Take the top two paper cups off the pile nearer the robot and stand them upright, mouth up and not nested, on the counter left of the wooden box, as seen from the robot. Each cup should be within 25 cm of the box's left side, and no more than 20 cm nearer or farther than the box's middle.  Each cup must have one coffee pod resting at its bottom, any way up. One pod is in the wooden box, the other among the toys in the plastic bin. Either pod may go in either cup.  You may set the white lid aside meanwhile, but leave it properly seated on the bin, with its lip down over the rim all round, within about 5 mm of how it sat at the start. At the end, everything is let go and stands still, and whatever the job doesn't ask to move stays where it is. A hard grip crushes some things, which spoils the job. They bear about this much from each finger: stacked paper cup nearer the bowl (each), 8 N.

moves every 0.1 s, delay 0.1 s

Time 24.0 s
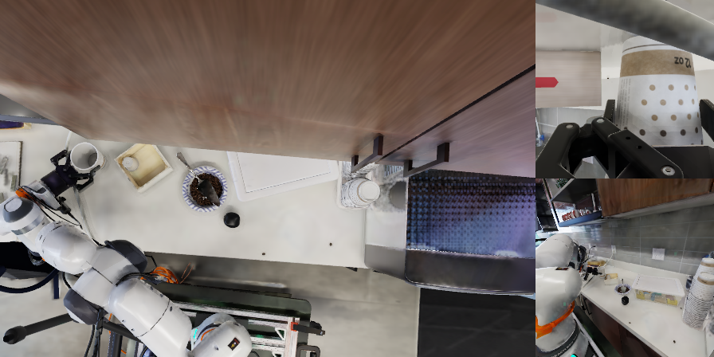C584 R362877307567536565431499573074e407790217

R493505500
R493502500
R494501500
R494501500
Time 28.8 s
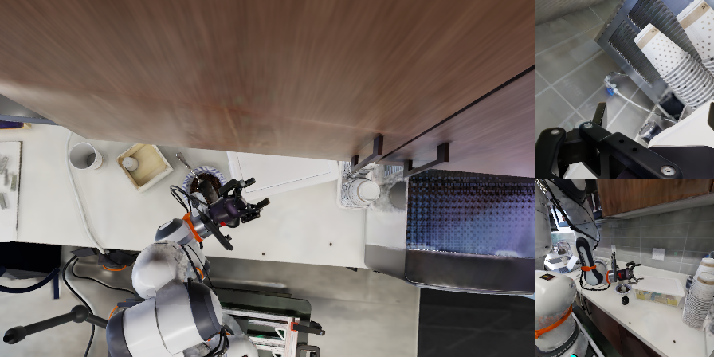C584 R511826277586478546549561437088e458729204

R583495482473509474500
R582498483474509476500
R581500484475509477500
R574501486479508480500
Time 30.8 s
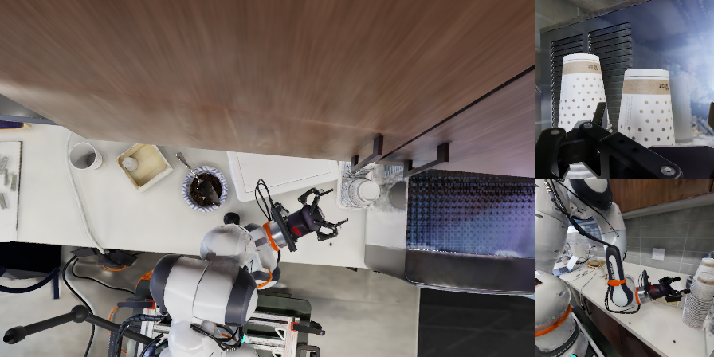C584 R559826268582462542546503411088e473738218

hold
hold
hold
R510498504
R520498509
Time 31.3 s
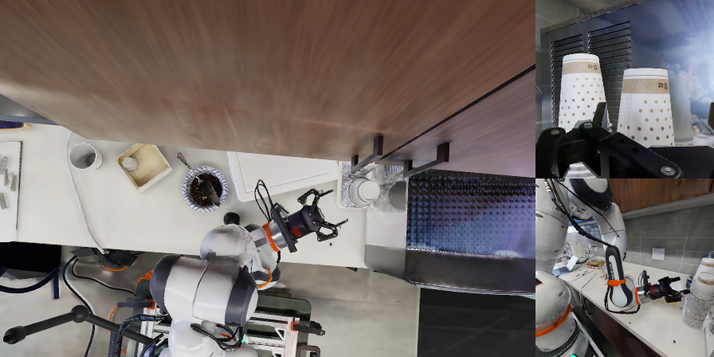C584 R559827268582462542547503412088e473738218

R534497515501501500500
R546497520
R548500523
R546503523
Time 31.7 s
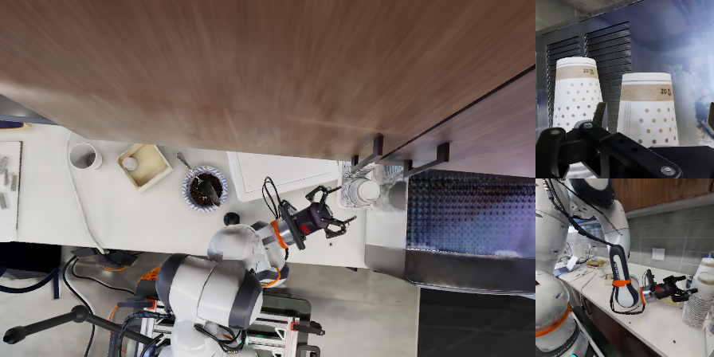C584 R568824271582461541547505412088e476739218

R538506522
R531508521
R521509517497501499486
R514510513497501499486
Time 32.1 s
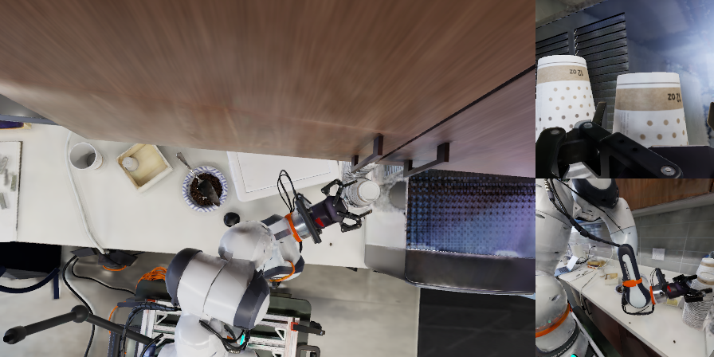C584 R577823275582460540546506412086e479740219

R509512510497501499488
R507512509497501500500
R507513507
R506514507
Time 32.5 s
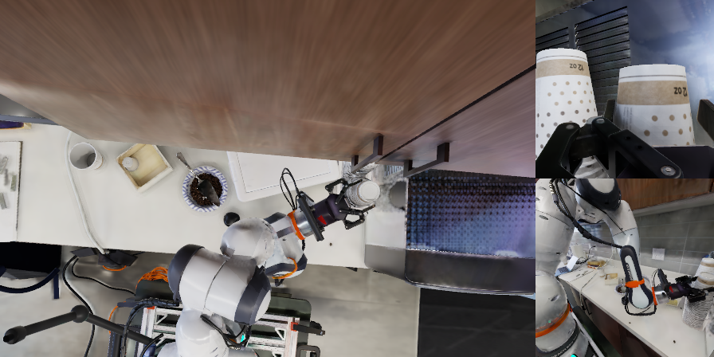C584 R578824276582460541546505412074e480742221

R506516507
R506517507
R506516506
R506515506
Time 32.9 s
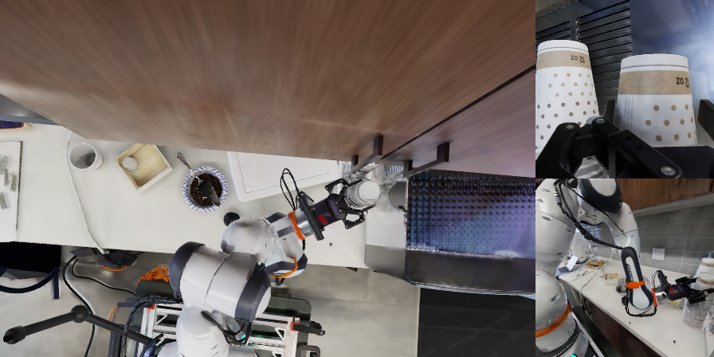C584 R578826277582460541547504412074e480743222

R506512505
R505510504
R505509504
R505508503
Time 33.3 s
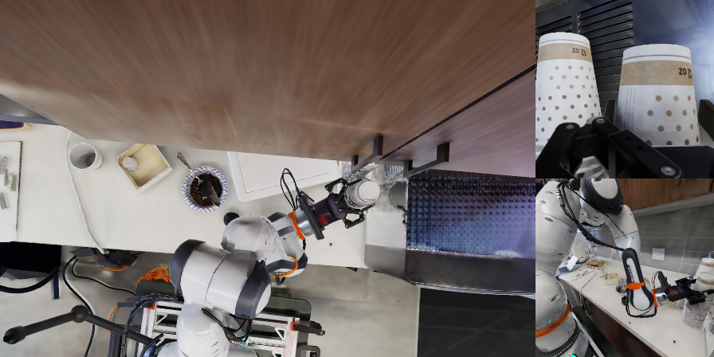C584 R578828277582461542547503412074e480745223

R505508503
R505507503
R503506502
R502504501
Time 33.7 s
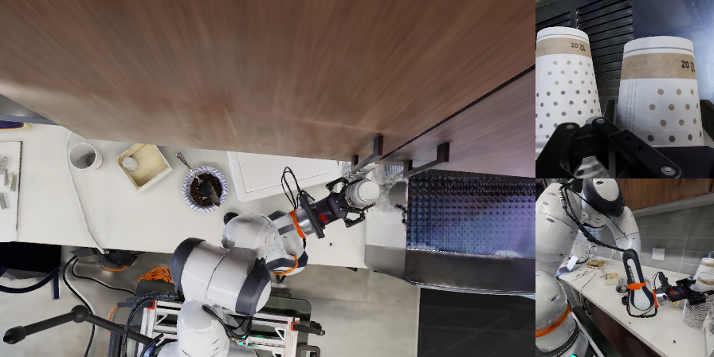C584 R579829278582461541546504411074e480746225

R500502500
R499502500
R499502500
R499502500
R499502500
R499502500
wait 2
R499495499
R499489499
R499474498
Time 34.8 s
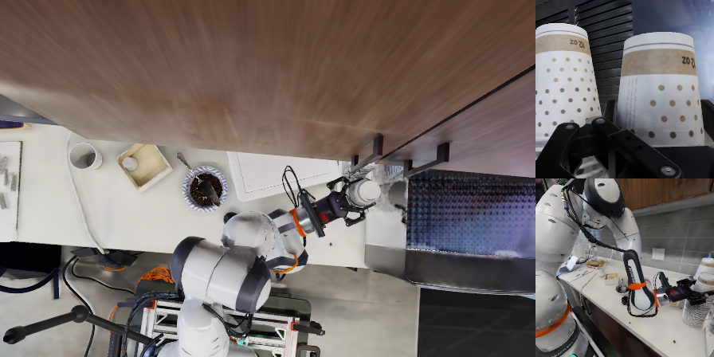C584 R579829278583461540545504411074e480746224

R499459497
R498438496
R497423494
R495420492
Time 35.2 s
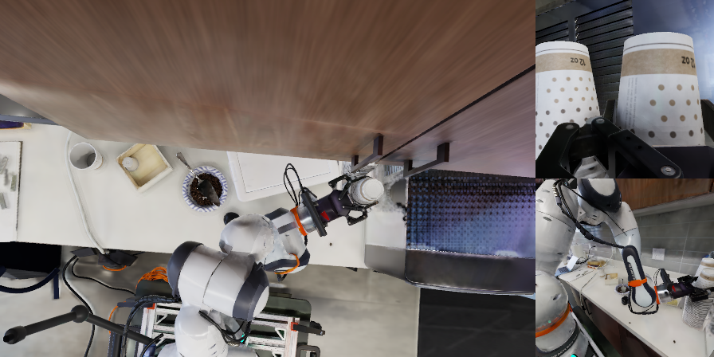C584 R580822279583461540545505411074e479742220

R494423489
R492439488
R492453489
R492470491
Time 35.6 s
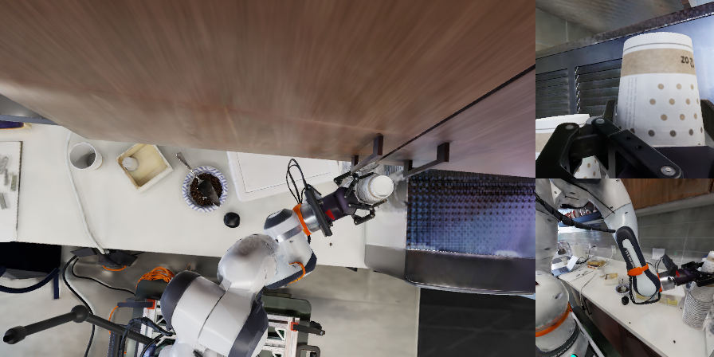C584 R581803278584462539545506411074e479729205

R492480493
R493486494498499497500
R494488496498499497500
R495488496498499497500
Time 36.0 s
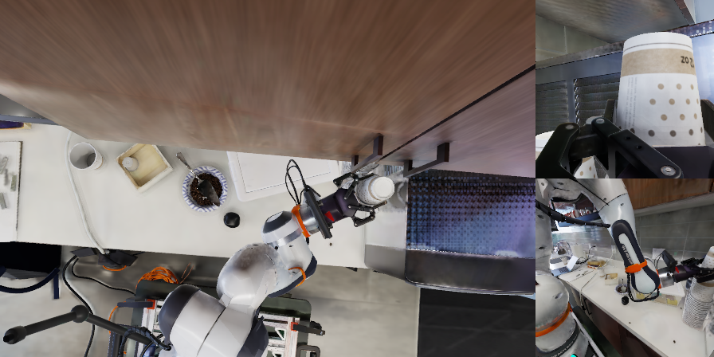C584 R580801278584462539545507411074e479727200

R496487496498499497500
R497487496499499497500
R497489495
R497493496
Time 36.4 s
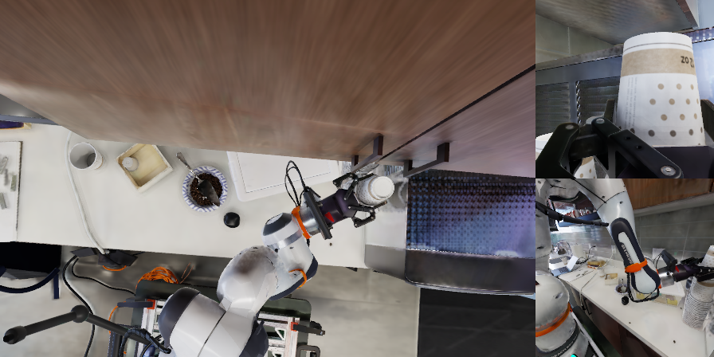C584 R580799277583462541546504411074e479726198

R497497498
hold
hold
R501501502
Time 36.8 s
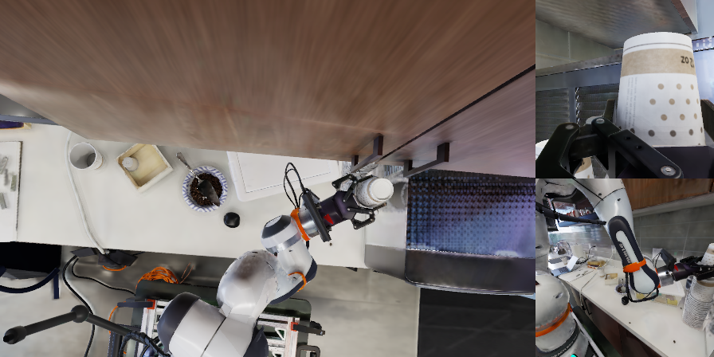C584 R579798276583461541546504411074e479725196

R502501502
R502501502
R502501502
R502501502
R502501502
R502501502
R502501502
R492500503
R481499503
R455498505501499501500
R433499505502499503500
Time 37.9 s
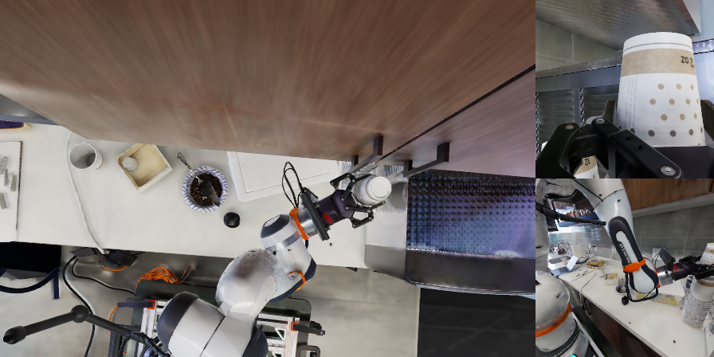C584 R576798278582460542547504412074e478725196

R415499502506496507500
R406498498510494511500
R406498494515490516500
R407499490519487521500
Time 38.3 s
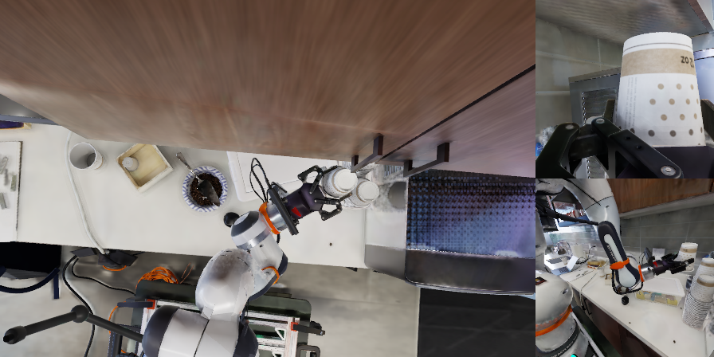C584 R549799283581462546553513416074e473723192

R410502488523485525500
R411503488525484527500
R412507488527483530500
R413510490528483533500
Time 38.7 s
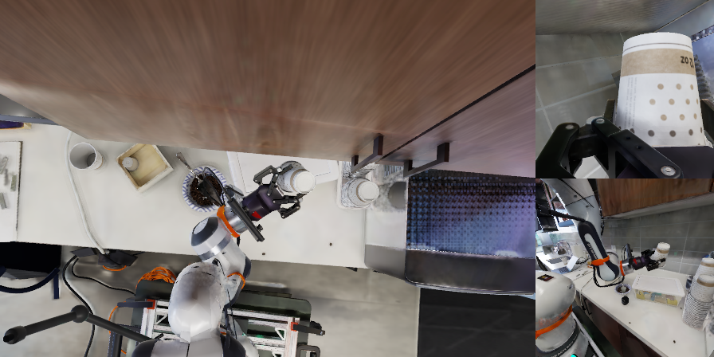C584 R521800284580470552560544433074e468720182

R414514491529483536500
R415515493529483538500
R415518493529484540500
R416519494529485542500
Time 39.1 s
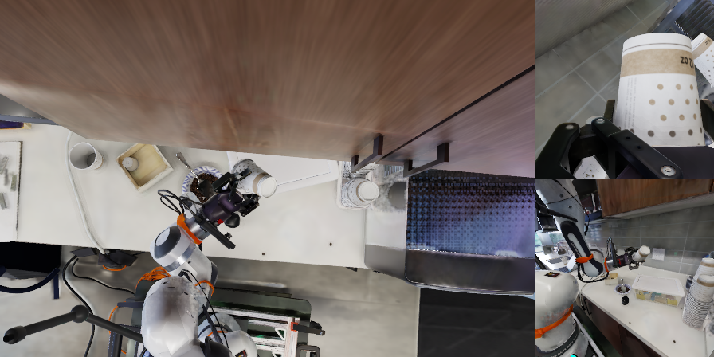C584 R497803283578480559551575458074e465719177

R416521495529487544500
R416522497529488546500
R415524499529490547500
R415526500528492548500
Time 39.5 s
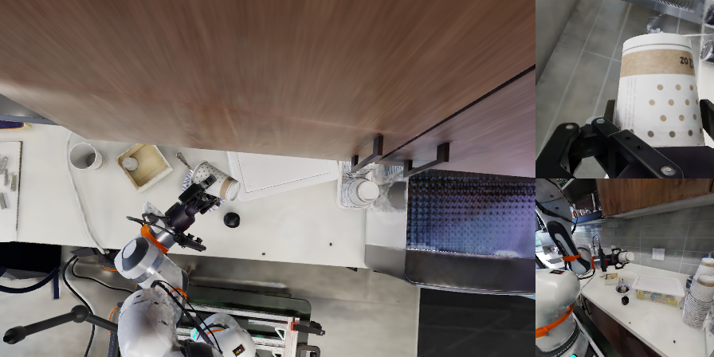C584 R470809282573494568518598490074e462718174

R414531500526495548500
R414534501524496548500
R414538502523498548500
R414541502522500548500
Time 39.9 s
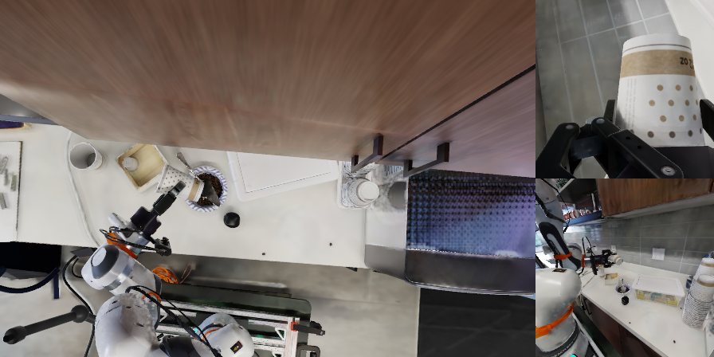C584 R441817281564509576465592519074e455720177

R414544501520502547500
R414546501518503546500
R415549501516504545500
R416552500514505544500
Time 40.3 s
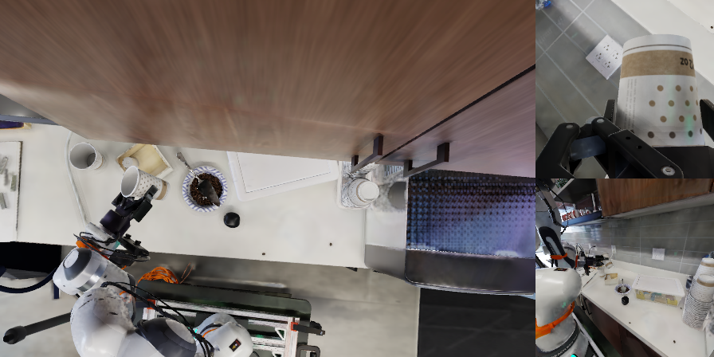C584 R419826281557520580432565533074e447723183

R419554500512507541500
R421556499510507539500
R427557499508507534500
R433558499506507529500
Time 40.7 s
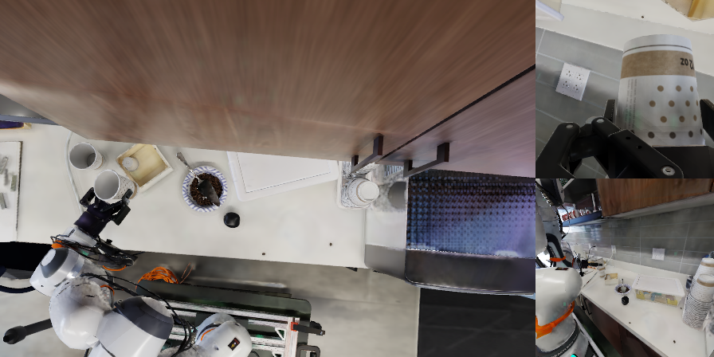C584 R394841281548531582413524542074e434731192

R441558499504507523500
R445558498502506519500
R453557498501505514500
R458555498500504511500
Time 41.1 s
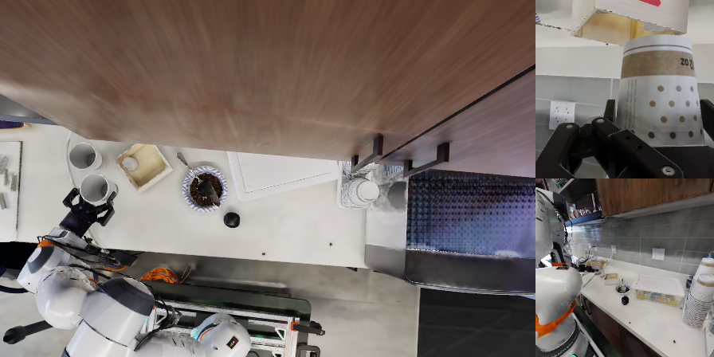C584 R378856281545536582411505546074e423741199

R464553498500503507500
R469552499500503505500
R475542500500502503500
R481533500
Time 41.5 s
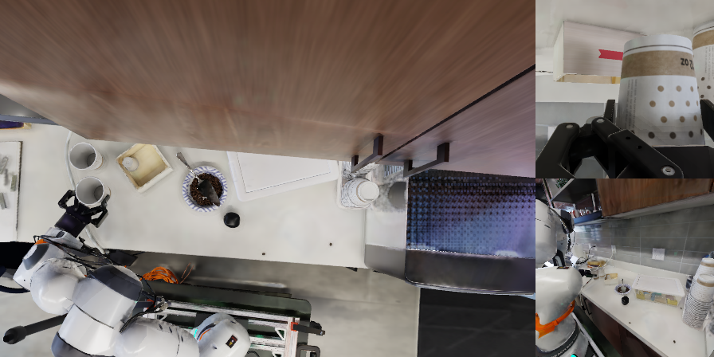C584 R370871280544539581412500548074e415752204

R486523501
R489517501
R491513501
R493511500
